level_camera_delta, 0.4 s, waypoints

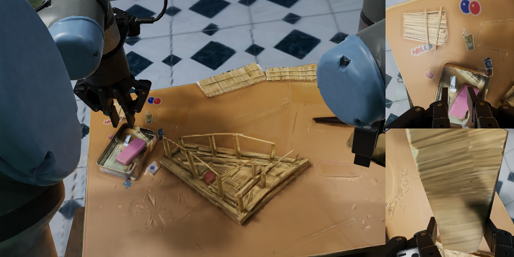R 176 589 475, -4 100 -8, -42 -9 -90, 55. L -209 652 631, 1 100 -1, 99 -1 -16, 24. Camera 714, -9 74 67, 99 13 0

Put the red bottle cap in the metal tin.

R500500500500500500485 L609456431496555497499
